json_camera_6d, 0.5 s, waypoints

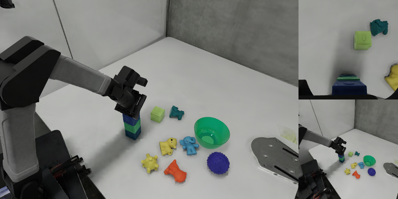R -78 69 771, 26 28 93, 87 34 -34, 48. Camera 718, 0 -73 -69
{"arm": {"position": [-0.078, 0.069, 0.771], "rotation": [0.414, -0.897, 0.154, 0.874, 0.344, -0.344], "gripper": 0.048}}

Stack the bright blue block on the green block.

{"arm": {"position": [-0.078, 0.069, 0.772], "rotation": [0.413, -0.897, 0.154, 0.874, 0.343, -0.344], "gripper": 0.074}}
